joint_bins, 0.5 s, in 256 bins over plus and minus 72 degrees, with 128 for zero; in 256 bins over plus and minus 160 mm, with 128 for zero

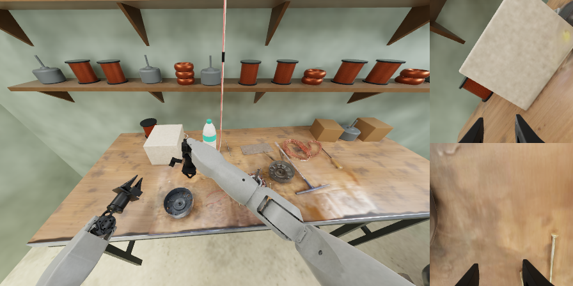R joints -46 3 53 70 59 -55 99, 590 199 81, 1 14 -99, 100 -5 0, 33. L joints -28 44 11 -107 -11 -9 -3, 532 444 127, 98 -18 -1, -11 -56 -82, 24. Torso joints -67. Base. Camera 155 62 672, 77 0 -64, 0 -100 0

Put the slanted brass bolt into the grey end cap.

128 128 128 128 128 128 128 97 128 128 128 128 128 128 128 68 128 143 115 128
